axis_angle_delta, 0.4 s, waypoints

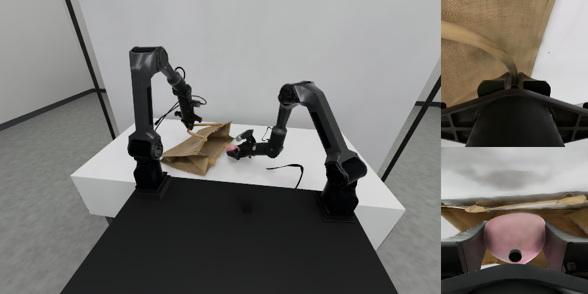R 314 48 58, 44 80 -41, -88 48 1, 57. L 393 285 129, 30 3 -95, 21 97 10, 12. Camera -482 -23 577, 84 14 -53, 17 -99 0

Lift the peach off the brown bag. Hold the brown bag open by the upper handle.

right position: -0.1 0.1 0.2; rotation: 0.61 -0.66 0.43 0.6; gripper: 5.0
left position: 0.6 -0.3 0.8; rotation: 0.03 -1.00 0.08 1.8; gripper: 0.5
